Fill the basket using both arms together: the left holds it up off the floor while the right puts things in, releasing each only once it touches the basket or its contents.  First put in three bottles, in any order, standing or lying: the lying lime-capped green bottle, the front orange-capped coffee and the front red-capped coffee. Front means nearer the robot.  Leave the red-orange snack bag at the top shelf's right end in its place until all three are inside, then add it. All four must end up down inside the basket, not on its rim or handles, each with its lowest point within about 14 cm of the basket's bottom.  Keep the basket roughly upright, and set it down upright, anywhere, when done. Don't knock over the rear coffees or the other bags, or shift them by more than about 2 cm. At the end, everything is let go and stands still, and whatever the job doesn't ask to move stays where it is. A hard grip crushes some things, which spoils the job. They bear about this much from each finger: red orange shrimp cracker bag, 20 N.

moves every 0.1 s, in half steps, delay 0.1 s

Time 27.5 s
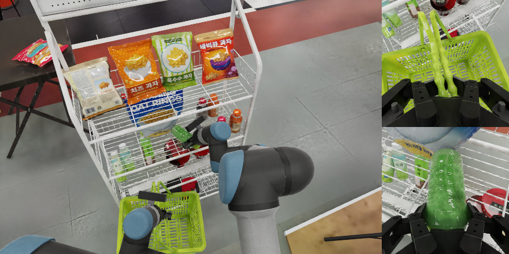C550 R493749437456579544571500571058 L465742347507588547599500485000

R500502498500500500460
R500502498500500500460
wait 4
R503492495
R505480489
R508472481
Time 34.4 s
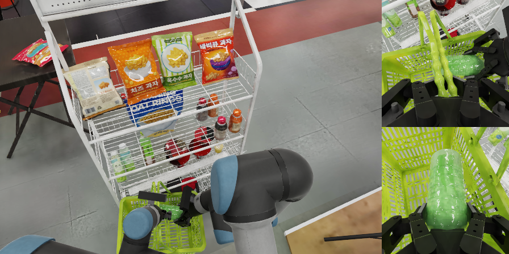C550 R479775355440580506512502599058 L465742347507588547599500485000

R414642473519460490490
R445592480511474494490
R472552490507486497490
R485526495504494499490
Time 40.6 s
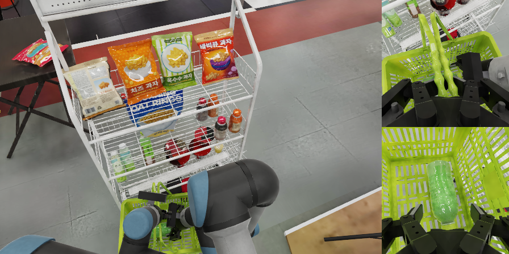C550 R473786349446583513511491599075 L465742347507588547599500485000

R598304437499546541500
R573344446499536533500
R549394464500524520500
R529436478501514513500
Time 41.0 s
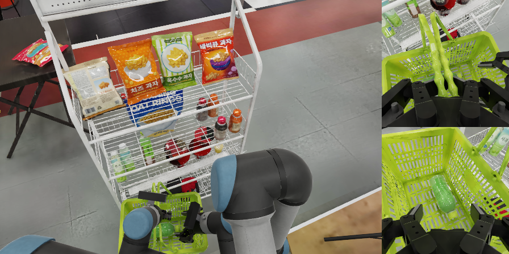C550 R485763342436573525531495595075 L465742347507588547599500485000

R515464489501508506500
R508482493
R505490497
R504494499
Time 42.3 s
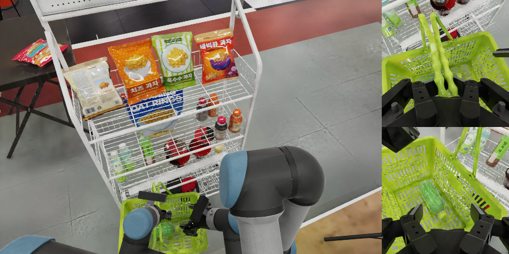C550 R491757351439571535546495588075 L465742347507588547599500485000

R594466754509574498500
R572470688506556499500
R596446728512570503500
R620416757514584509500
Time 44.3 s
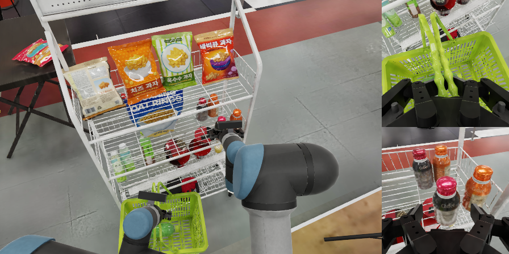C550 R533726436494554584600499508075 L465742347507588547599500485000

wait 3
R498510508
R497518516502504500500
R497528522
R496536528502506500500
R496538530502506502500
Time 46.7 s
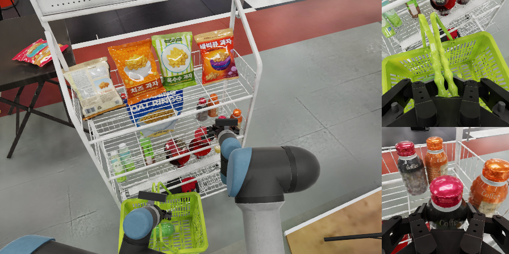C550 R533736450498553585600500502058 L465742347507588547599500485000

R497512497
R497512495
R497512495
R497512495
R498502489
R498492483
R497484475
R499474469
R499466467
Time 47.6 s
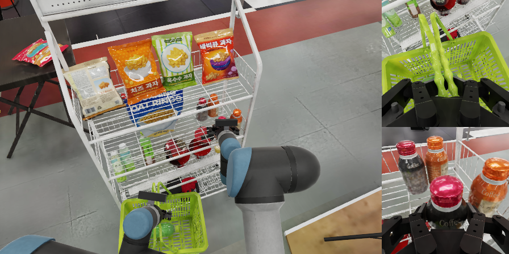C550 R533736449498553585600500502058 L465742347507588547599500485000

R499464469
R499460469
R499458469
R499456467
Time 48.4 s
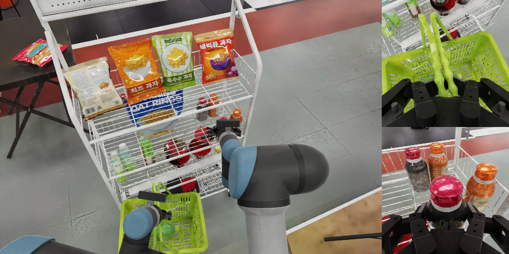C550 R533729441498554584600500502058 L465742347507588547599500485000

R499458467
R497466475
R498474483
R498482489
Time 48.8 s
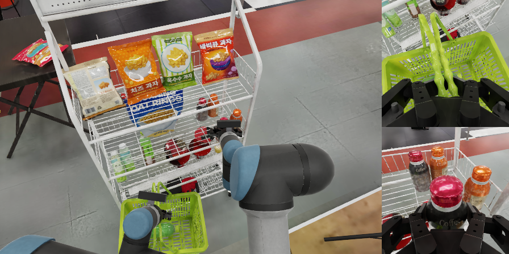C550 R533725437498554584600500502058 L465742347507588547599500485000

R499486494
R498488498
R498490498
R498492500
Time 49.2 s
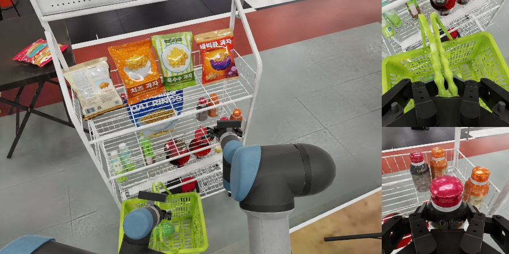C550 R533724436498554584600500502058 L465742347507588547599500485000

R500496500
hold
hold
hold
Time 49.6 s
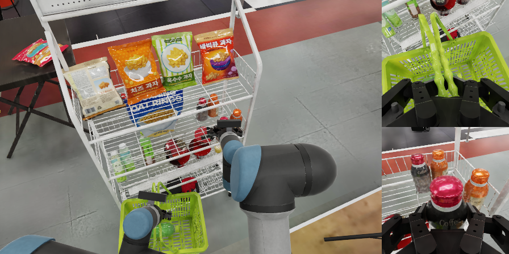C550 R533723436498553585600500502058 L465742347507588547599500485000

hold
R498504500
R497510495495494497490
R492520488490488492490
R486532479485480486490
R481544467478470481490
R477554456473460476490
R472564443467452472490
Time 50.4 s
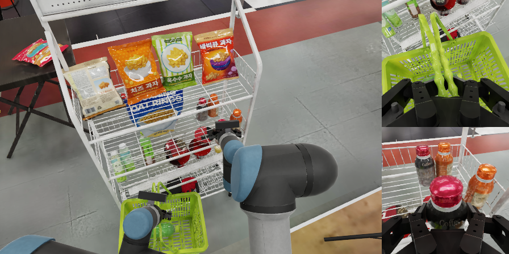C550 R531726434494558581599495510058 L465742347507588547599500485000

R467570427463442472490
R462576412461434471490
R459578395459426473490
R455576380458420477490
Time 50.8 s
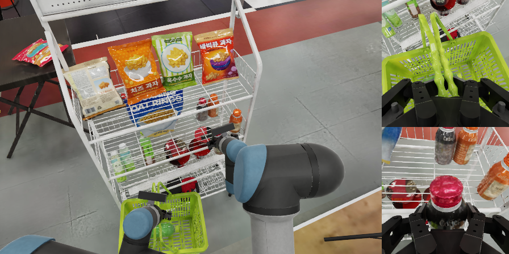C550 R527735426485570569593487534058 L465742347507588547599500485000

R452572365459414481490
R448566352462410488490
R447558341464408494490
R444548332467408501490
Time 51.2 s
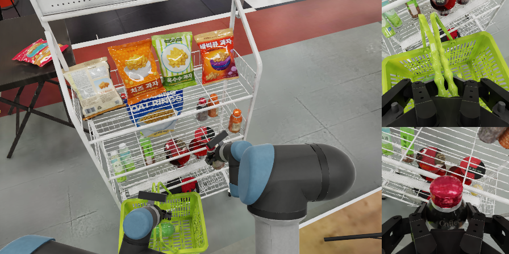C550 R521744411471583548574488566058 L465742347507588547599500485000

R444536326470408508490
R445524322474412515490
R445512322479416522490
R446500326481422529490
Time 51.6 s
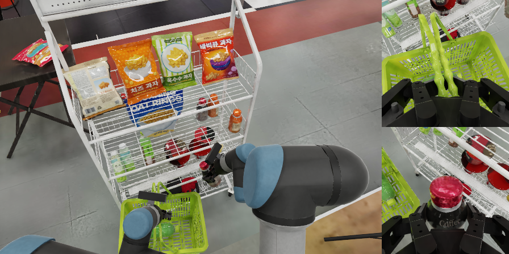C550 R514749390456587523544499590057 L465742347507588547599500485000

R448488335486428534490
R452480344490434537490
R455472357492442537490
R459468370496450538490
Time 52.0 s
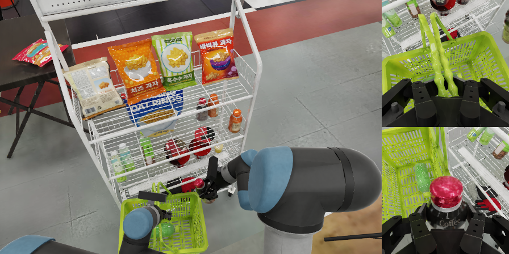C550 R507748370442581501513508599057 L465742347507588547599500485000

R463466386496458536490
R468466401499466534490
R473470418499474531490
R479474436501480525490
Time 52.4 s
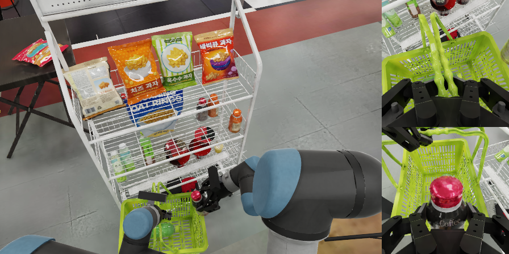C550 R502744356431572487492510599057 L465742347507588547599500485000

R485480456500488518490
R492488472499492512490
R495492485499496506490
R500496492
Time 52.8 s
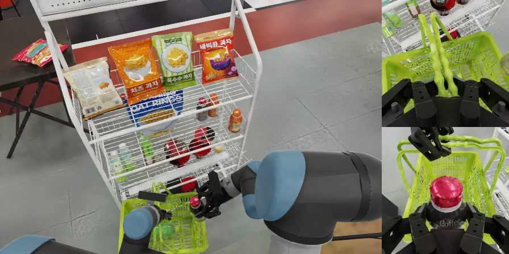C550 R500742349427566483485509598057 L465742347507588547599500485000

R501498496
hold
hold
R490510500
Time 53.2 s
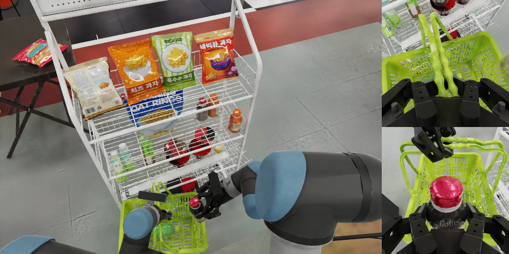C550 R500741349426565482484509598057 L465742347507588547599500485000

R461540502496498501490
R418582499493494503490
R372632488489490504490
R331676467485488503490
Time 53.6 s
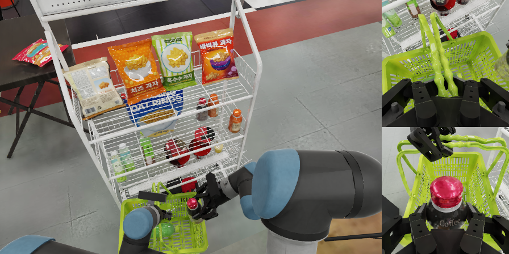C550 R496745349426564480483511598057 L465742347507588547599500485000

R358650467487490501490
R345670442485488501490
R347676422485488501490
R352676408485488501490
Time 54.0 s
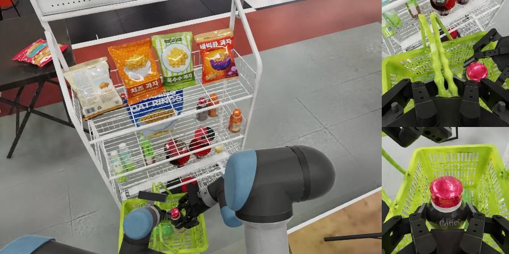C550 R478764345426562473479516596057 L465742347507588547599500485000

R377650414487490501490
R414608434490492500490
R448568456494496501490
R473538476
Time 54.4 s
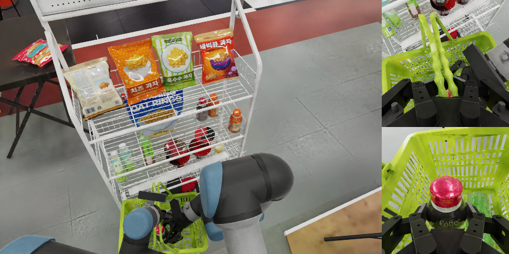C550 R463782335427560467475521594057 L465742347507588547599500485000

R486520487
R491510494
R495506497
R497504497
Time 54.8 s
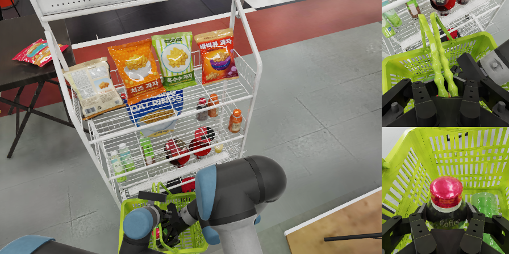C550 R461785333427560466474522594057 L465742347507588547599500485000

R498504500
hold
hold
hold
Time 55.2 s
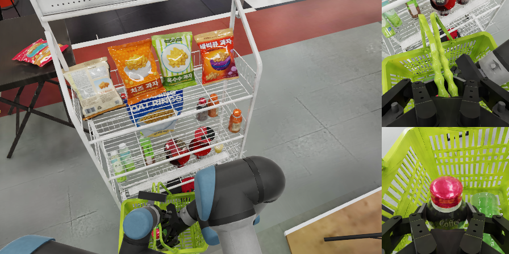C550 R460785333427560466474522594057 L465742347507588547599500485000

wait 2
R490504498502500498490
R480508496
R473510494505498497490
R469514491
R469516491505498497490
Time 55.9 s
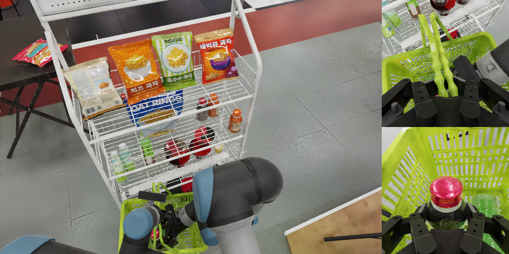C550 R459786333428560466474521594057 L465742347507588547599500485000

R469516491
R471516492505500497490
R473516492
R481512494
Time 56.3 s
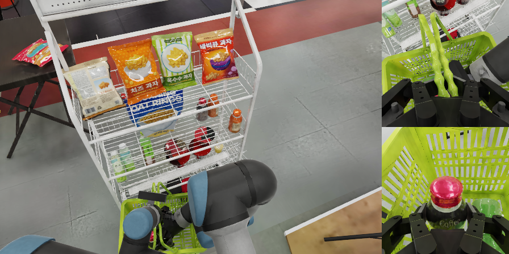C550 R455788332429562467474520594057 L465742347507588547599500485000

R483512494
R487512495504500499490
R486514497
R486514497
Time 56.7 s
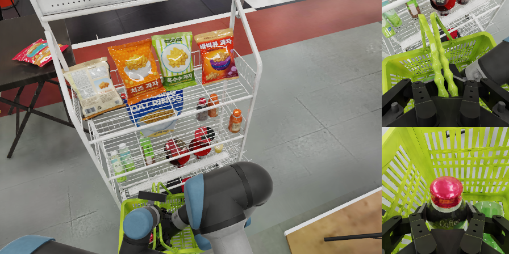C550 R453789331429563468474519595057 L465742347507588547599500485000

R486514497
R488512497
R491512496
R493512496
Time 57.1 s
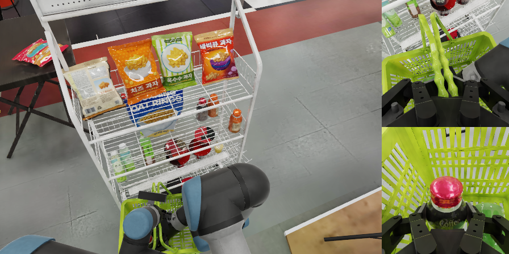C550 R451791331429563469474518595057 L465742347507588547599500485000

R495510497
R496510499
R496510499
R498510500
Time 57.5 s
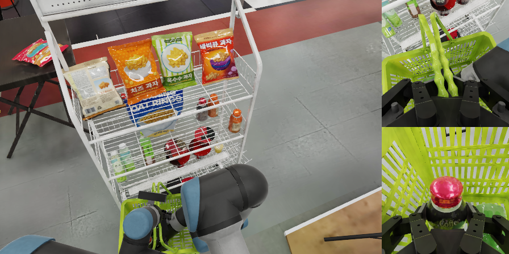C550 R450792331429563469474518595057 L465742347507588547599500485000

R498510500
R498510500
R498510500
R498510498
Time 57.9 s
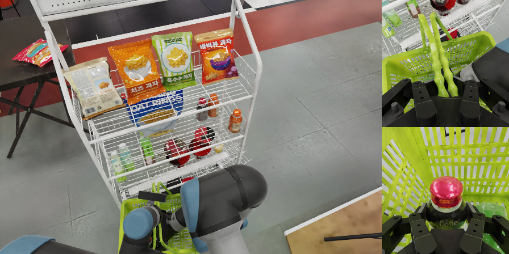C550 R450793331429563469474518595057 L465742347507588547599500485000

R501512496
R501512494
R501514494
R501514494
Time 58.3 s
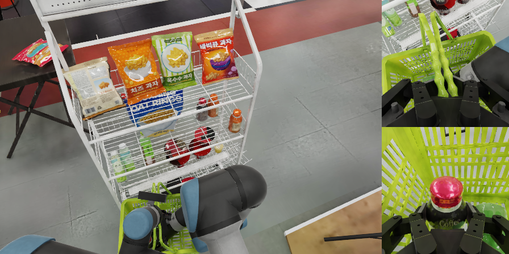C550 R450793331429563469474517595057 L465742347507588546599500485000

R502514492500498498520
R502512492500498498520 L502498502
R504512491498498498520 L501496504
R504510491498500498520 L501496504
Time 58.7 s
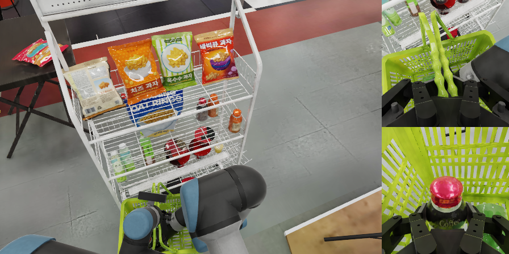C550 R450793332429563469474516595059 L465742346507589546599500485000

R504510493498500498517 L501496504
R503508495 L501496504
R501506494 L502496502
R501504496 L502496502
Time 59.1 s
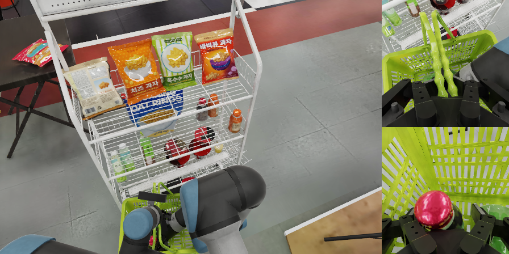C550 R450795331429563469474517595077 L465742347507588546599500485000

hold
hold
hold
hold
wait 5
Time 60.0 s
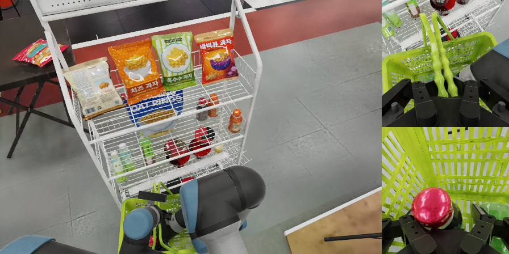C550 R450795330429564469474517595077 L465741347507588547599500485000

R510486512498504498500
R539452545493512494500
R584406586486526491500
R634354625476540487500
R620372608480536489500
R655344616474544486500
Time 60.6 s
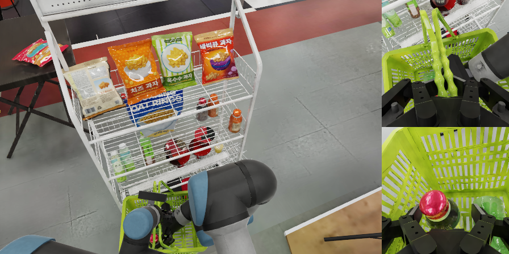C550 R458786338429564471483523596077 L465741347507588547599500485000

R680328605470548485500
R649360579476540489500
R661354568473542490500
R651366549475540491500
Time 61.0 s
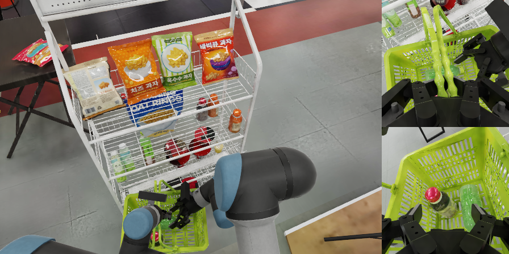C550 R476768350428565477501534594077 L465741347507588547599500485000

R630386534479534493500
R595418523485524495500
R561448513491516496500
R535472510494508499500
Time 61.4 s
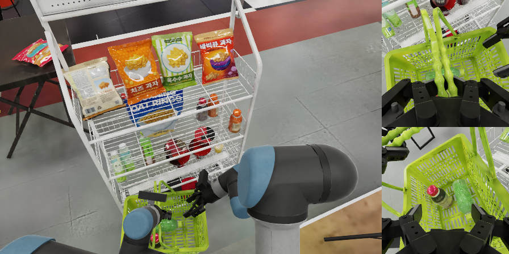C550 R491754355427565481515543589077 L465741347507588547599500485000

R519486506
R511492505
R507494506
R505496505
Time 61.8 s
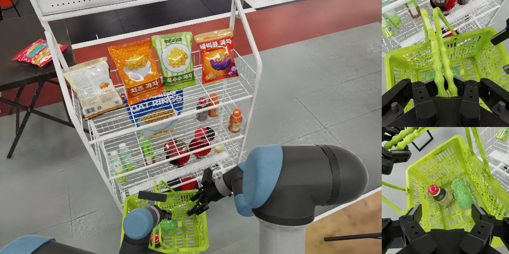C550 R494752355427565481517544588077 L465741347507588547599500485000

R503496503
R502498502
hold
hold
